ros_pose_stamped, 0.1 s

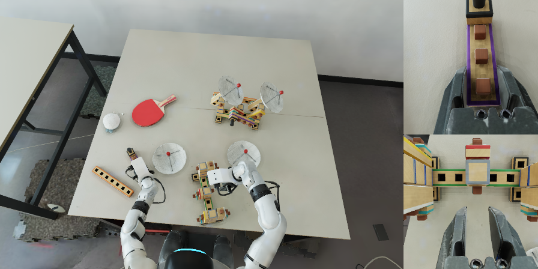R 320 -78 148, -13 47 -88, 97 25 -1, 23. L 424 292 15, 68 53 -51, 61 -80 -2, 31. Camera 65 -12 1050, 47 2 -88, 6 -100 1
right_pose: {position: {x: 0.3197, y: -0.0777, z: 0.1481}, orientation: {x: -0.595, y: -0.764, z: -0.148, w: 0.201}}
right_gripper: {position: 0.0232}
left_pose: {position: {x: 0.4244, y: 0.2924, z: 0.0146}, orientation: {x: -0.824, y: -0.274, z: -0.467, w: 0.165}}
left_gripper: {position: 0.0313}

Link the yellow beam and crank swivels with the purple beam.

right_pose: {position: {x: 0.3196, y: -0.0776, z: 0.1481}, orientation: {x: -0.595, y: -0.764, z: -0.148, w: 0.201}}
right_gripper: {position: 0.0236}
left_pose: {position: {x: 0.4065, y: 0.2835, z: 0.0501}, orientation: {x: -0.837, y: -0.240, z: -0.473, w: 0.135}}
left_gripper: {position: 0.0000}
